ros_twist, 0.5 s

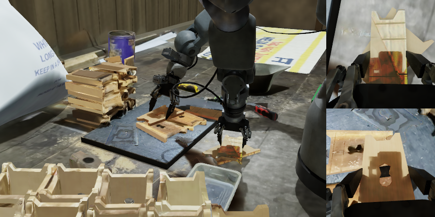R 560 40 45, 12 53 -84, 97 -23 -1, 85. L 252 82 22, 9 -33 -94, -97 -25 0, 66. Camera -52 1023 551, 47 -79 -38, -86 -51 0

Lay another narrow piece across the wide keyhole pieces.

right_twist: {linear: {x: 0.000, y: 0.000, z: 0.000}, angular: {x: 0.00, y: 0.00, z: 0.00}}
right_gripper: {position: 0.081}
left_twist: {linear: {x: 0.000, y: -0.001, z: 0.026}, angular: {x: -0.01, y: 0.00, z: 0.00}}
left_gripper: {position: 0.025}
